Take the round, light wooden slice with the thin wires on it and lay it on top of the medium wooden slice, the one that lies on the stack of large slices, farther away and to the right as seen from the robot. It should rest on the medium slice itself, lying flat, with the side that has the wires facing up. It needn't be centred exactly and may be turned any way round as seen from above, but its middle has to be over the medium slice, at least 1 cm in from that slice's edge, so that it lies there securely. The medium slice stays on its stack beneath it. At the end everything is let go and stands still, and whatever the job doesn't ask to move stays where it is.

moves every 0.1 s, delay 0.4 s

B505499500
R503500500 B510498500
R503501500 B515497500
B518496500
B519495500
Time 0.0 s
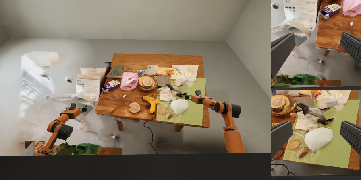C551 R602693392502568573600499499073e604648255 L402704375500567575600501499072e396651236 E500552

B519495500
B519495500
B520495500
B520495500
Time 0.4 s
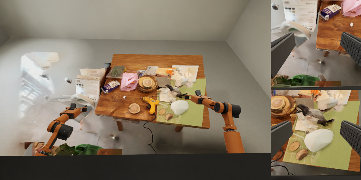C552 R601692393501568573600499500073e604648255 L401703375500567575600501500072e396650235 E500552

B520495500
B520495500
B519495500
B519495500
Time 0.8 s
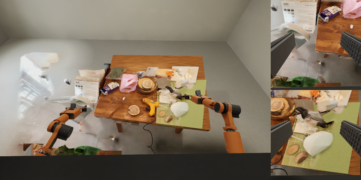C552 R602691391501568573600499499073e605646254 L403702374500567575600501500072e397649235 E500552

B519495500
B519495500
B520495500
B520495500
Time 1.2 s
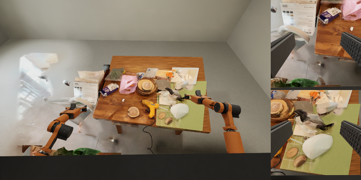C552 R600693392501568573600499500073e603649255 L400704374500567575600501500072e396651234 E500552

B520495500
B520495500
B520495500
B519495500
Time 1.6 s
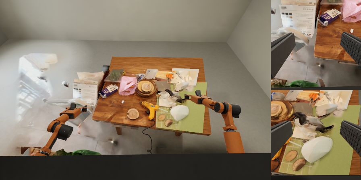C552 R600692390501568573600499500073e603647253 L400703373500567575600501500072e395650233 E500552

B519495500
B519495500
B519495500
B520495500
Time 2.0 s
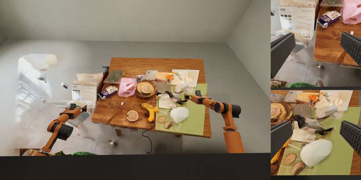C551 R600690393502568573600499499073e602645256 L401701377500567575600501499072e394648238 E500552

B520495500
B520495500
B520494500
B519494500
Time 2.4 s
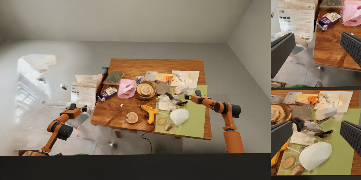C552 R602692392501568573600499500073e606647254 L402703372499567575600501501072e398650233 E500552

B519495500
B519495500
B519495500
B520495500
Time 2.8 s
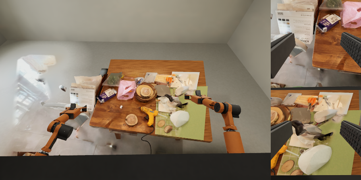C552 R605693393501568573600499499073e608649256 L406704376500567575600501500072e400651236 E500552

B520495500
B520495500
B520495500
B520495500
